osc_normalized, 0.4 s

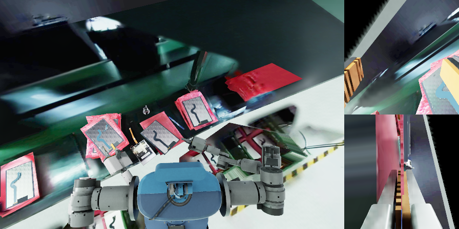R 388 -60 15, 41 91 1, 9 -5 99, 0. L 279 375 217, 80 58 16, 51 -50 -70, 58. Camera -81 23 1202, 49 -1 -87, -4 -100 -1

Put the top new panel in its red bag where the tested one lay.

[0.026, -0.041, 0.000, -0.009, -0.011, 0.012, 1.00, 0.000, 0.000, 0.000, 0.000, 0.000, 0.000, -0.71]
